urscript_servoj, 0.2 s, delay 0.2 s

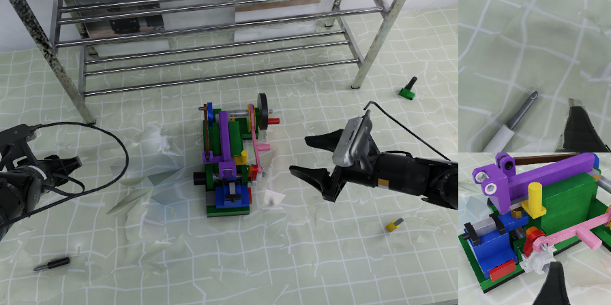R joints 4 98 -41 -71 -48 38, 367 -117 120, 54 72 -42, 81 -59 2, 60. L joints 7 102 -56 20 13 -33, 428 364 65, 56 16 -81, 31 -95 2, 31. Camera 92 59 676, 47 -7 -88, -14 -99 0
servoj([0.0695, 1.7071, -0.7120, -1.2400, -0.8390, 0.6609]) # right
rq_move(104) # right
servoj([0.1178, 1.7716, -0.9849, 0.3419, 0.2234, -0.5693]) # left
rq_move(177) # left

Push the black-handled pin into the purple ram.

servoj([0.1782, 1.6738, -0.9956, 0.1657, 0.5811, -0.9472]) # left
rq_move(175) # left
